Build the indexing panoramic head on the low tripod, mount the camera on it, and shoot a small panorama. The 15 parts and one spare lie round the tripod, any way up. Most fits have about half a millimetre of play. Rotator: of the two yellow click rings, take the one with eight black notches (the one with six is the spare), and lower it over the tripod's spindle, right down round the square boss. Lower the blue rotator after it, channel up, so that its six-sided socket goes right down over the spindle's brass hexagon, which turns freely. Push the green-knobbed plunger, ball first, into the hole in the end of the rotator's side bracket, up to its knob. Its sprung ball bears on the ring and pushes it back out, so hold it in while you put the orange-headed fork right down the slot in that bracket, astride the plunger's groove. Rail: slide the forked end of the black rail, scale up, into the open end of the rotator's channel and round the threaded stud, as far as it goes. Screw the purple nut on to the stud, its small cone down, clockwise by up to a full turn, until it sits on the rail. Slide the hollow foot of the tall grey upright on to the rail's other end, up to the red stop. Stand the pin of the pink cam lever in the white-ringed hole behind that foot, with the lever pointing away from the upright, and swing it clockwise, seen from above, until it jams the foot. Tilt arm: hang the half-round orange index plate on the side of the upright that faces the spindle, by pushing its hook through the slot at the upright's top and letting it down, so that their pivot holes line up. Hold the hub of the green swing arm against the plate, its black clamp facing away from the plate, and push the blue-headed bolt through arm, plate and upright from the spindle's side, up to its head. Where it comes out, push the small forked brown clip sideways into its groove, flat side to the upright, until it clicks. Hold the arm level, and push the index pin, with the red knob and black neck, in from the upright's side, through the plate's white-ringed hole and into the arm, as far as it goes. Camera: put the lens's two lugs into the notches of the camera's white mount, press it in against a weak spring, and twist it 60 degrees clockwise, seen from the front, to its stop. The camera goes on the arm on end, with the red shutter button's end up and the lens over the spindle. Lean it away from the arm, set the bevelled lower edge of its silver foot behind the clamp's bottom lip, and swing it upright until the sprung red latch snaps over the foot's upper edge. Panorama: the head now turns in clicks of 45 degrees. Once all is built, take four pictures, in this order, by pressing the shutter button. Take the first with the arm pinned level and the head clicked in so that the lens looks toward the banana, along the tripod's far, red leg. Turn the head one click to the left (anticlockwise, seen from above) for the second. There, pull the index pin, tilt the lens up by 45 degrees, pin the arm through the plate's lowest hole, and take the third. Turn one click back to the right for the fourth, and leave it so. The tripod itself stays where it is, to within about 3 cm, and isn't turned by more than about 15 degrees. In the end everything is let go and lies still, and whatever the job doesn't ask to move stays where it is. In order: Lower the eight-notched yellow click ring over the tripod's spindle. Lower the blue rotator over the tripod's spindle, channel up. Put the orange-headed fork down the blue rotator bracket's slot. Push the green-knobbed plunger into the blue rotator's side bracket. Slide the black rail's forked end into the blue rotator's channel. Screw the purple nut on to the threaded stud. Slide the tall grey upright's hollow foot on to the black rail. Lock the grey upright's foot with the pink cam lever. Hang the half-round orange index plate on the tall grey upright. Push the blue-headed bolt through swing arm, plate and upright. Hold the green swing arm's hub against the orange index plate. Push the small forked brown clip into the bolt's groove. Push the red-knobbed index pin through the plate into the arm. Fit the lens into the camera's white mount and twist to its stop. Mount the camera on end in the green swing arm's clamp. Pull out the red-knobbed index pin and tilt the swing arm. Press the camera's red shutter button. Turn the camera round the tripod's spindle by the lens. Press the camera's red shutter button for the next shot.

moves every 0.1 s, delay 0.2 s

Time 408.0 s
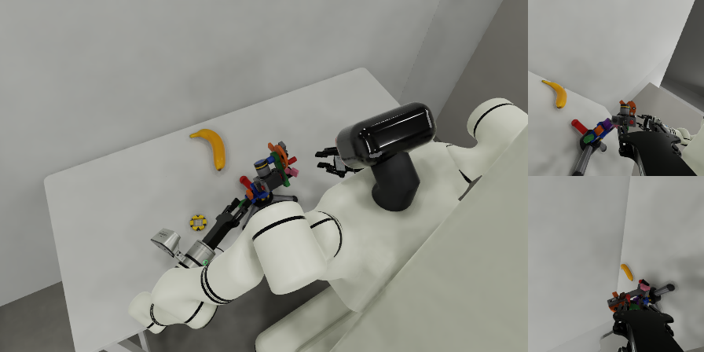C556 R536705400415537538523590464028e655659355 L487706369558491581551427456054e467669296

hold
hold
hold
hold
hold
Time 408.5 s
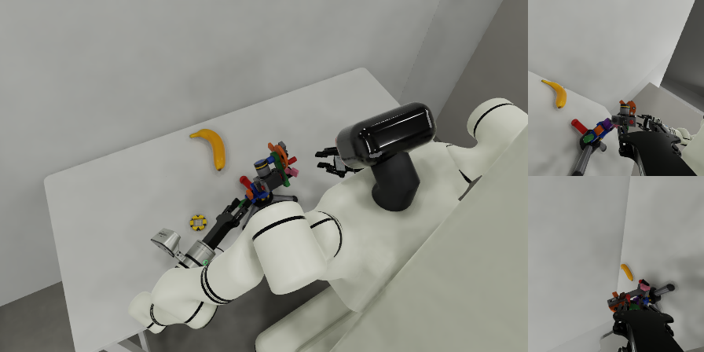C556 R536705400415537538523590464028e655659355 L487706369558491581551427455054e467669296

hold
hold
hold
hold
hold
